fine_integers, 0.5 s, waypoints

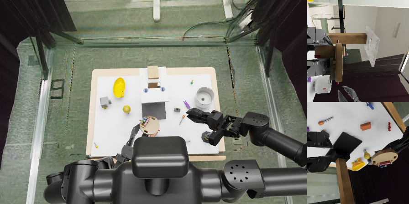R 339 -185 197, 42 71 -57, 58 28 77, 19. L 284 51 173, 85 -49 18, -50 -87 -2, 28. Camera 3 16 1334, 34 -1 -94, -2 -100 1
33886,-18545,19670,11823,24489,14148,1947,28391,5090,17293,17322,-4841,20918,2799

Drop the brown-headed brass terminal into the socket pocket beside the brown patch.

33820,-26467,14163,20210,23989,13005,1968,28382,5079,17300,17316,-4842,20922,1407
